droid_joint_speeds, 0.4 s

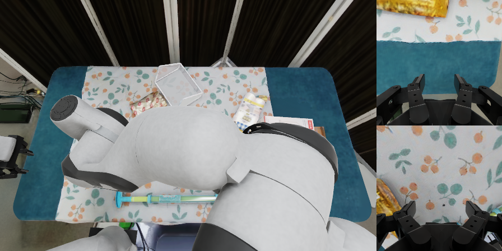R joints 32 27 27 -112 -16 130 53, 321 249 104, -5 -7 -100, -50 -86 9, 85. L joints 21 -11 29 -155 10 145 85, 260 552 136, -1 0 -100, -100 -4 1, 50. Camera 151 -12 834, 37 2 -93, 6 -100 1

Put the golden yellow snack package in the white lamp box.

[0.12, 0.36, -0.01, 0.51, -0.18, -0.10, -0.37, 0.00, 0.00, 0.00, 0.00, 0.00, 0.00, 0.00, 0.00, 0.42]
